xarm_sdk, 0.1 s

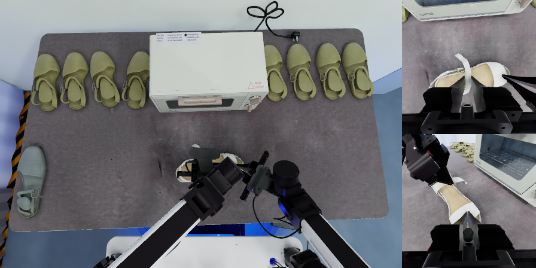R 313 -110 66, 43 69 -58, 84 -54 -2, 0. L 316 -7 95, 36 1 -93, -5 -100 -3, 15. Camera 298 14 761, 18 -1 -98, -3 -100 1
right.set_servo_cartesian([312.7, -110.2, 66.1, -178.5, -54.2, 56.4])
right.set_gripper_position(0)
left.set_servo_cartesian([315.7, -6.7, 95.4, -178.0, -21.1, -3.8])
left.set_gripper_position(147)

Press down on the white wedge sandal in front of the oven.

right.set_servo_cartesian([312.9, -110.7, 55.9, -178.4, -53.8, 55.9])
left.set_servo_cartesian([315.7, -9.4, 93.5, -179.1, -20.9, -3.3])
left.set_gripper_position(0)
